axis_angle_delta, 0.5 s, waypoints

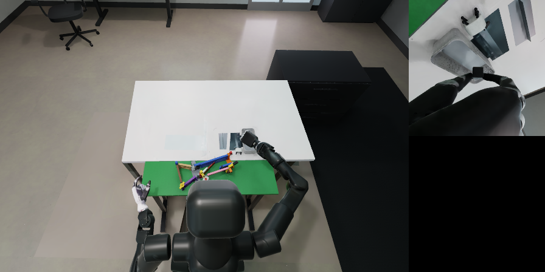R 602 -265 144, 51 -13 -85, 56 80 22, 14, tips 3 94 165, 2 130 184, -10 96 122, -27 101 119, -48 106 117. L 360 342 168, 77 -49 41, 55 83 -3, 53, tips -5 91 166, -4 160 173, 7 110 114, 24 113 115, 42 111 114. Camera -88 40 1249, 56 -3 -83, -4 -100 1

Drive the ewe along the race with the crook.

right position: -0.1 0.0 -0.8; rotation: -0.93 0.06 0.35 0.5; gripper: 0.0; thumb: 0.0 0.0 0.0; index: 0.0 -0.1 0.0
left position: 0.0 0.0 0.0; gripper: 5.7; thumb: 0.0 0.0 0.0; index: 0.0 0.0 0.0
